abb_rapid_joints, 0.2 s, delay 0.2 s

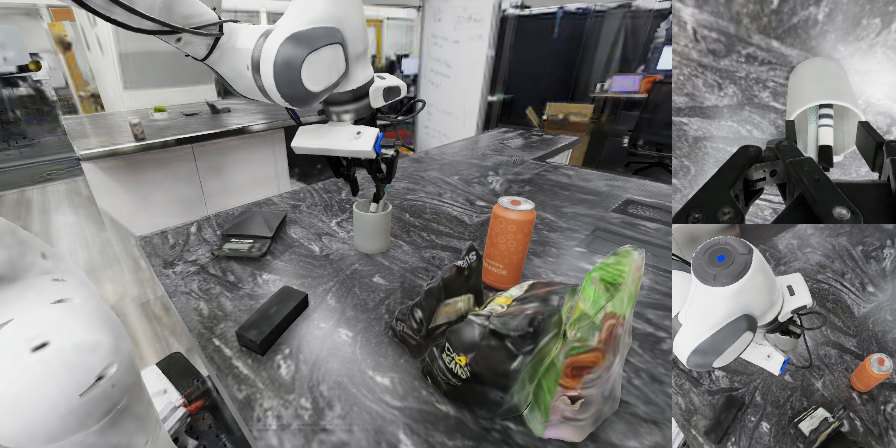R joints -2 -23 -2 -141 4 137 -20, 500 -25 145, 32 3 -95, -20 98 -3, 49. Camera 11 -383 385, 66 60 -45, 66 -75 -4
MoveAbsJ [-1.9,-22.8,-2.3,-140.9,3.7,136.9,-19.9], vmax, fine, tool0;
g_MoveTo 49.0;

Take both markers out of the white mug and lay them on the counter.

MoveAbsJ [-0.3,-16.8,-2.4,-133.6,6.5,136.1,-20.3], vmax, fine, tool0;
